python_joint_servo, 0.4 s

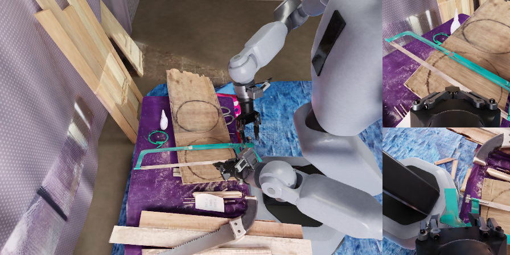R joints -51 43 -21 114 -22 -16 -72, 196 -68 98, -20 43 -88, 88 47 3, 57. L joints 83 -58 -7 -113 -8 31 12, 343 59 108, 53 -52 -67, -70 -72 0, 0. Camera 406 527 938, 3 -61 -79, -100 -4 0
right.servo_j([-0.887, 0.748, -0.375, 1.988, -0.377, -0.282, -1.263])
right.gripper.move(0.057)
left.servo_j([1.446, -1.014, -0.123, -1.980, -0.133, 0.534, 0.217])
left.gripper.move(0.000)

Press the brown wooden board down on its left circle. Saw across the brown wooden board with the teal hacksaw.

right.servo_j([-0.845, 0.747, -0.429, 1.980, -0.366, -0.291, -1.253])
right.gripper.move(0.056)
left.servo_j([1.426, -0.995, -0.097, -1.970, -0.156, 0.526, 0.199])
